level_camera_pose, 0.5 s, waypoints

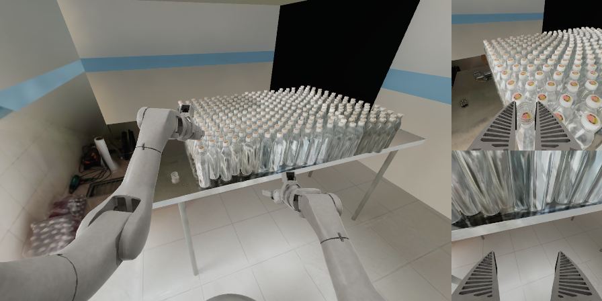R 242 648 624, -1 66 76, 100 0 2, 119. L -134 414 778, 12 55 83, 99 0 -15, 37. Base. Camera 675, 0 55 84, 100 1 0
R561662406499566576600500502119 L467603445512555583599500485037 B500500500

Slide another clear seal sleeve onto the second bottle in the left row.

L467604445512554583599500485036
